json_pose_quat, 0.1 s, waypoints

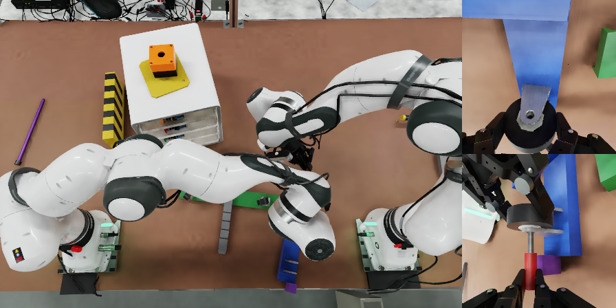R 216 -258 68, -47 -58 -66, 15 69 -71, 15. L 132 -244 67, 60 -15 -78, 25 97 1, 64. Camera -98 20 1039, 36 0 -93, -1 -100 -1
{"right": {"position": [0.216, -0.258, 0.068], "rotation": [0.198, -0.164, -0.898, 0.358], "gripper": 0.015}, "left": {"position": [0.132, -0.244, 0.067], "rotation": [0.326, 0.122, 0.937, -0.037], "gripper": 0.064}}

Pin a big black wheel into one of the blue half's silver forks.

{"right": {"position": [0.201, -0.257, 0.069], "rotation": [0.188, -0.178, -0.899, 0.353], "gripper": 0.000}, "left": {"position": [0.130, -0.244, 0.066], "rotation": [0.327, 0.121, 0.937, -0.037], "gripper": 0.024}}
